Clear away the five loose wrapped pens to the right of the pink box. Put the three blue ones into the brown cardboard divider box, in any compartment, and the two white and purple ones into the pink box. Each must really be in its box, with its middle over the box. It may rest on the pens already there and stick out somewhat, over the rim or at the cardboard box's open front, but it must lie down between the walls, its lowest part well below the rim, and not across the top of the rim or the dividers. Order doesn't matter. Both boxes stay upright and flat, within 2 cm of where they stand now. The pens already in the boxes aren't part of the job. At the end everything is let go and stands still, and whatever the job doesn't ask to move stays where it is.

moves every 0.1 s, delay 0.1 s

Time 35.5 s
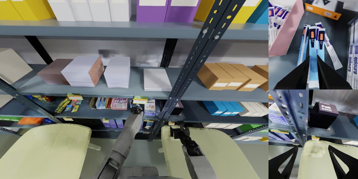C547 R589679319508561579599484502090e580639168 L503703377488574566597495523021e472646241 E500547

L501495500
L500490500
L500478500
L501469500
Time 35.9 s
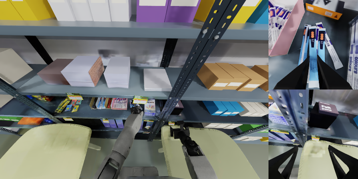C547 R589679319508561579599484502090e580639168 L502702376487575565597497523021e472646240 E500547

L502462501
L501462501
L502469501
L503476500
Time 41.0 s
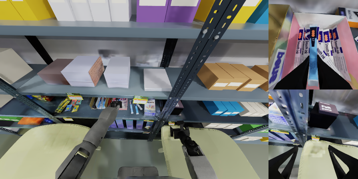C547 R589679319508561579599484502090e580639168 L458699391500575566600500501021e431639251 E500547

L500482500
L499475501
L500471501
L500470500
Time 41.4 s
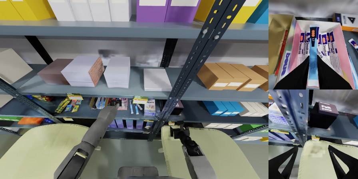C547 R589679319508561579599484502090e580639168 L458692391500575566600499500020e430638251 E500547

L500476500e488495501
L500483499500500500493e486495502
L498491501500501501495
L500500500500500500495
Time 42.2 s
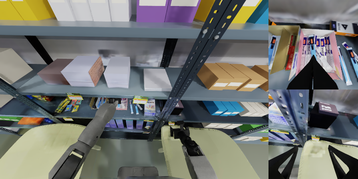C547 R589679319508561579599484502090e580639168 L457682391500575566600499500000e426637251 E500547

hold
L501507505500498500531
L500513510500496500531
L499521516500494500523
L501523520501494501505
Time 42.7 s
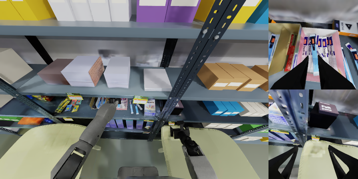C547 R589679319508561579599484502090e580639168 L456686393498575566600499504028e428637253 E500547

L501520518501495501500e515496519
L502515515500496500500
L501507509
L499500505
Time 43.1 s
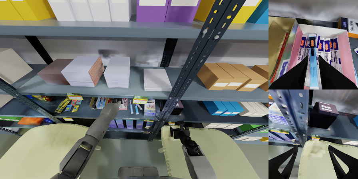C547 R589679319508561579599484502090e580639168 L457695398494575566600500510030e434636258 E500547

L499499502
hold
hold
L500504503
L500508506
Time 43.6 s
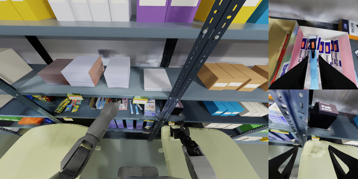C547 R589679319508561579599484502090e580639168 L456694399493575566599500510030e434636260 E500547

L500510507
L502509507
L503508505
L502508501
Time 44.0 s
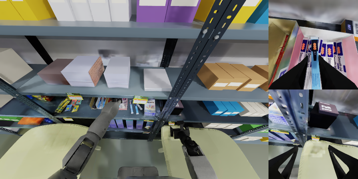C547 R589679319508561579599484502090e580639168 L455697402492574567599500511030e436635262 E500547

L502508499
L501510498
L501509498
L501509496
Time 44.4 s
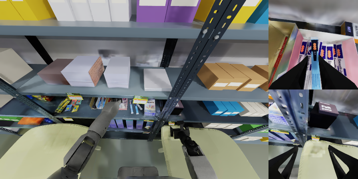C547 R589679319508561579599484502090e580639168 L455697404492573568599500511030e436634263 E500547

L501508495
L501508495
L501508496
L501508496
L501507496
L501507496
L501507495
L501500492
L501493490497500500500
L503491490
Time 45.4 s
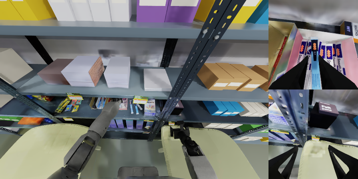C547 R589679319508561579599484502090e580639168 L457697403493574567599500511030e436635263 E500547

L503489496
L501493502
L500497506
L501498507
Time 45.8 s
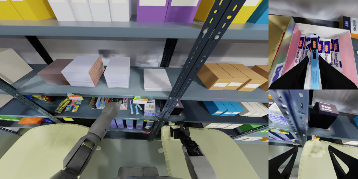C547 R589679319508561579599484502090e580639168 L458697400493576564599501511030e436636261 E500547

L501497507
L503495506
L503495505
L502494504
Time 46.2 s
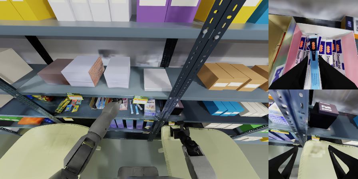C547 R589679319508561579599484502090e580639168 L457698400492576564599501511030e437635262 E500547

L501494504
L501494504
L500494504
L500495503
L500497502
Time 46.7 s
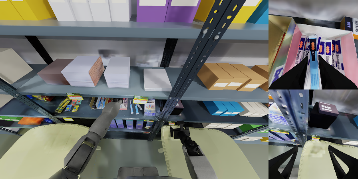C547 R589679319508561579599484502090e580639168 L457698401492576564599501511030e437635262 E500547

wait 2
L500501501
L500503501
L500503502
L501503501
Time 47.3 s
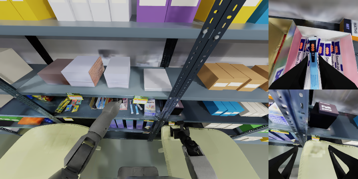C547 R589679319508561579599484502090e580639168 L457697402492575565599501511030e437635262 E500547

L502503500
L502502499
L502501499
hold
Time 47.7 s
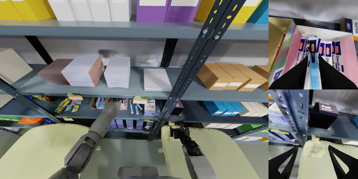C547 R589679319508561579599484502090e580639168 L457697402492576565599501511030e437635263 E500547

hold
L501503499
L501504499
L501503499
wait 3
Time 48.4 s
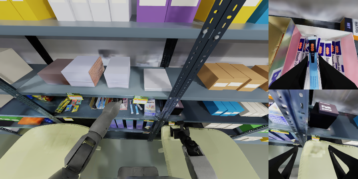C547 R589679319508561579599484502090e580639168 L458698402492576565599501511030e437635263 E500547

L500500500500500500495
L500500500500500500495
L500500500500500500492
L500500500500500500492
L500500500500500500492
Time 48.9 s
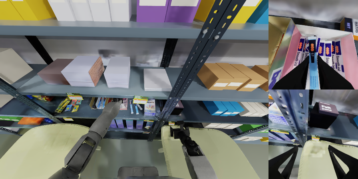C547 R589679319508561579599484502090e580639168 L458698402492576565599501511023e437635263 E500547

L500500500500500500492
L500500500500500500495
L500500500500500500495
L500500500500500500506
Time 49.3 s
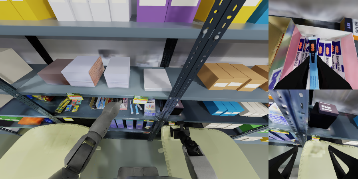C547 R589679319508561579599484502090e580639168 L458698402492576565599501511021e437635263 E500547

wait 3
L500499500
L500497501
L499496501
L499495501
L500497501
hold
hold
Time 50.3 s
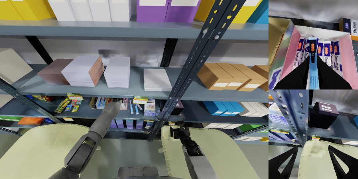C547 R589679319508561579599484502090e580639168 L458697402493576565599500511021e437635263 E500547

L498499500
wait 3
L500493500
L500485501
L501471502
L499463502
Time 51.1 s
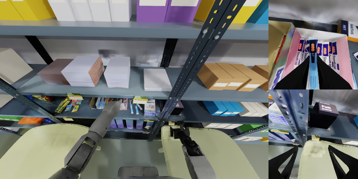C547 R589679319508561579599484502090e580639168 L459693402493576565599500511021e436635263 E500547

L485463499
L472470495501502500500
L453486489501503501500
L441499485500503501500
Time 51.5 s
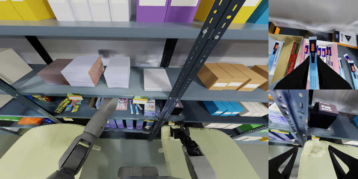C547 R589679319508561579599484502090e580639168 L454678402495574567600499509021e430634261 E500547

L435506482499503502500e445486481
L436504483500503502500e446482482
L436500485501504501500e449480482
L436497486501504501500
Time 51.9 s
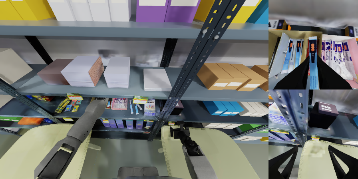C547 R589679319508561579599484502090e580639168 L432680396498575566600500504021e412629254 E500547

L443499487
L454503488500502501500
L475510492
L488516495
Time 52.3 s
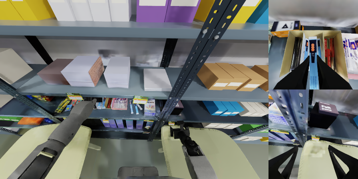C547 R589679319508561579599484502090e580639168 L411678393499574567600500501021e399623250 E500547

L499514498
L503511498
L502504500e497497501
L501502500e496497501
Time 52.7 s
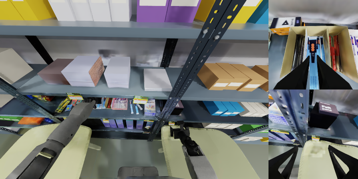C547 R589679319508561579599484502090e580639168 L410683392500575567600500500021e398623249 E500547

hold
L497497501
L498498501
hold
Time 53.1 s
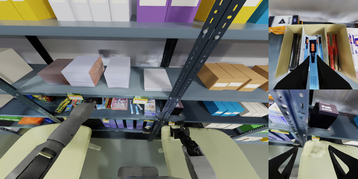C547 R589679319508561579599484502090e580639168 L411684391501575566600499499021e398622249 E500547

hold
hold
L501506502500501501500
L503513503500503501500
L503521503
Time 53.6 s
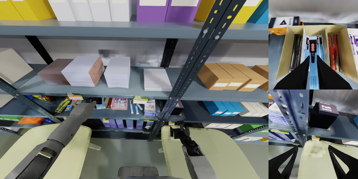C547 R589679319508561579599484502090e580639168 L410684392500574567600501499021e398622250 E500547

L503525501
L504528500
L504528500
L503522500
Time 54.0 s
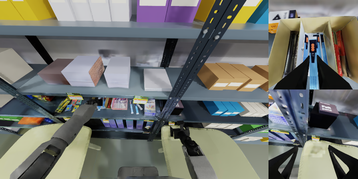C547 R589679319508561579599484502090e580639168 L410694392501574567600501497021e401623252 E500547

L502517500
L502509501500500500514
L503503501500501500510
L503501501500501499506
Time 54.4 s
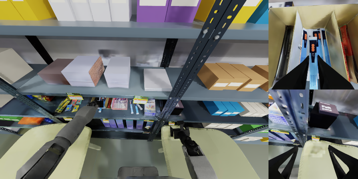C547 R589679319508561579599484502090e580639168 L410699392501575567600501498027e403624253 E500547

hold
hold
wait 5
L501492497
L501485494
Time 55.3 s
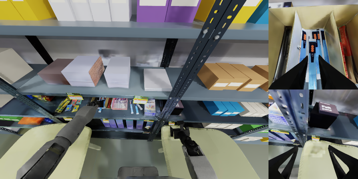C547 R589679319508561579599484502090e580639168 L411699392502574567600501497030e403624253 E500547

L501471489
L494461485
L503460482500499502500
L515465480
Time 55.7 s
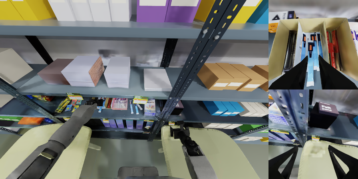C547 R589679319508561579599484502090e580639168 L412687389502574567600500497030e399623248 E500547

L544485478499499501500
L565501478499498501500
L576509478499497500506
L581508478499498499506
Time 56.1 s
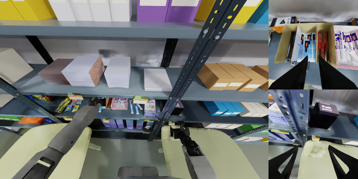C547 R589679319508561579599484502090e580639168 L426680382495574567600505502031e401627242 E500547

L576505480499498500505
L572504482499498501500
L573503482500498500500
L573503482500497500500
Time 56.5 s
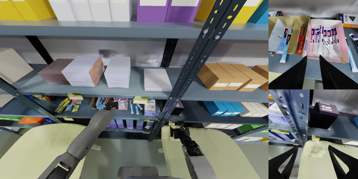C547 R589679319508561579599484502090e580639168 L454682375491574566600506506035e416637239 E500547

L573503481500497500500
L573503481500497500500
L572502482500497500500
L570502483499497501500
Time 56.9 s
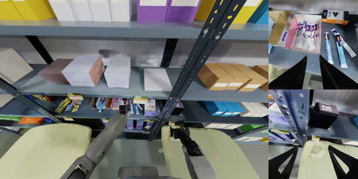C547 R589679319508561579599484502090e580639168 L481683368487574566599508510035e435644237 E500547

L560507490e565511490
L549513497500498500500e563508490
L530521502e548504494
L522527505e533501501
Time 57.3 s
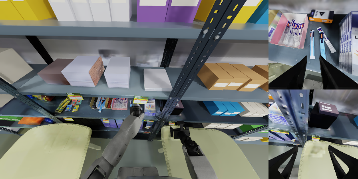C547 R589679319508561579599484502090e580639168 L502684365484573566599510513035e455647236 E500547

L510521507
L500513507
L499506507
L500503506e514500498
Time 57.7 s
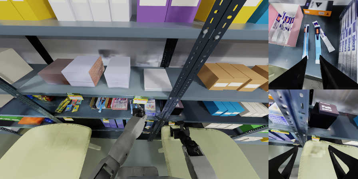C547 R589679319508561579599484502090e580639168 L506694366484575564599510513035e463647236 E500547

L500501503e515501495
L503501499
L505504496
L500504498
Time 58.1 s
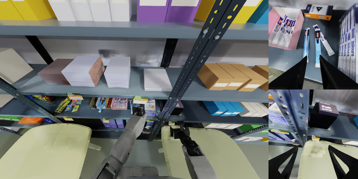C547 R589679319508561579599484502090e580639168 L506692369484573566599509514035e467647236 E500547

L499502499
hold
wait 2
L502506505
L504511511
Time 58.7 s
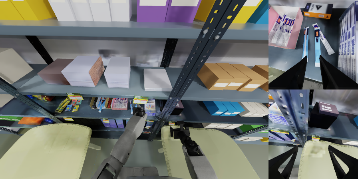C547 R589679319508561579599484502090e580639168 L506693368484574565599509514035e467647236 E500547

L504515515
L507511519500501499500
L506509517
L502508515e511496511
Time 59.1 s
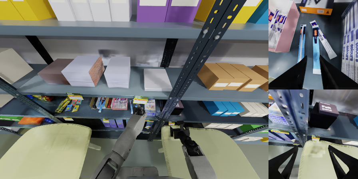C547 R589679319508561579599484502090e580639168 L507700373485575564599509513035e469646241 E500547

L500507509e510498505
L502506503
L503505501
L501505502
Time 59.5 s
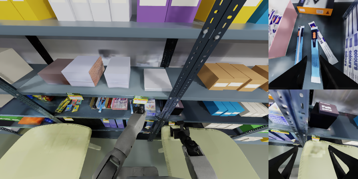C547 R589679319508561579599484502090e580639168 L508702376485575564599509513035e471645244 E500547

L501505502
L502503503
L502503503
L502503503
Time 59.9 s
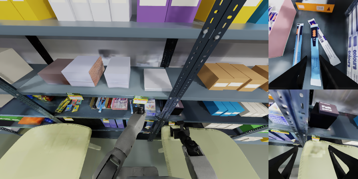C547 R589679319508561579599484502090e580639168 L508705376485575564599509513035e471645244 E500547

L501502502
L500502501
L500502501
L499502501
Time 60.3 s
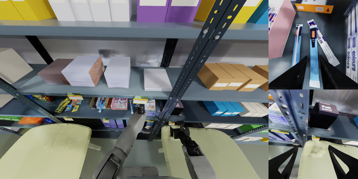C547 R589679319508561579599484502090e580639168 L508705377485575565599509513035e472644245 E500547

L499502500
L499502500
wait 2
L499502500500500501495
L500502500500500501495
L500502499500500500492
L499501500500499500492
L500500500500500500492
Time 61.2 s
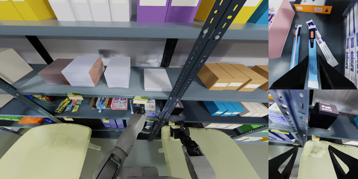C547 R589679319508561579599484502090e580639168 L509705377485574565599509512027e472644245 E500547

L500500499500500500492
L499499500500500500492
L499499500500500500495
L499500500500500500495
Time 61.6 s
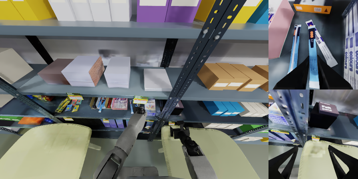C547 R589679319508561579599484502090e580639168 L509705377485574565599509512022e472644245 E500547

L499494500500500500506
L500489499
L500476499
L500465501
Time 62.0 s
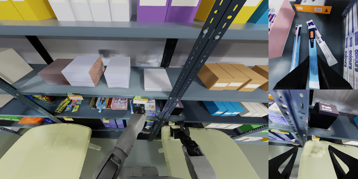C547 R589679319508561579599484502090e580639168 L509703376485575564599509512022e472645244 E500547

L501458503
L501457502
L501464502
L502473501
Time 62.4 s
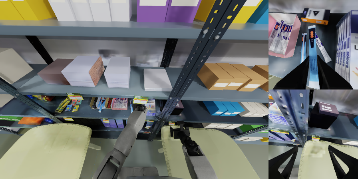C547 R589679319508561579599484502090e580639168 L508688377485575565599510512022e472645243 E500547

L503487500
L502496500
hold
hold
